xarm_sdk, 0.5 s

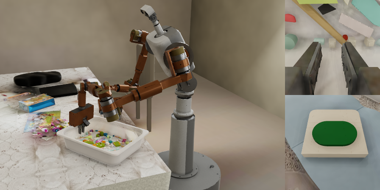R 493 -20 38, -2 82 -57, 100 2 0, 84. L 699 136 50, 8 -8 -99, 73 68 0, 16. Base. Camera 726 1807 871, -22 -91 -34, -97 23 0
right.set_servo_cartesian([493.5, -20.0, 37.7, 179.9, -54.9, 91.3])
right.set_gripper_position(848)
left.set_servo_cartesian([699.2, 135.6, 49.6, -180.0, 6.5, 133.2])
left.set_gripper_position(159)
base.move(0.0, 0.0, 0.0)

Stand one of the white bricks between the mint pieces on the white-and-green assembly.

right.set_servo_cartesian([494.2, -12.9, 30.1, 179.8, -55.0, 91.4])
left.set_servo_cartesian([702.6, 135.5, 40.4, -180.0, 6.5, 133.5])
left.set_gripper_position(148)
base.move(-0.3, 0.1, 0.0)
